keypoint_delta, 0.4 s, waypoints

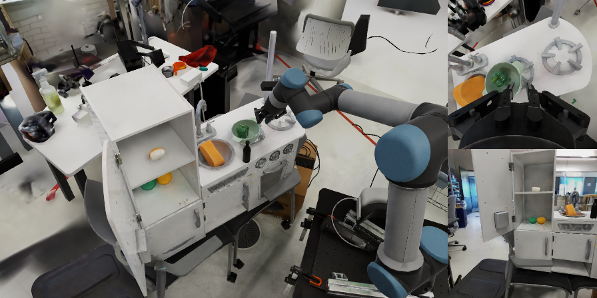R 160 919 1001, -24 92 30, 96 17 24, 26. Camera 1312, 0 74 68, 100 0 0

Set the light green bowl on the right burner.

R488563516503502498494501497
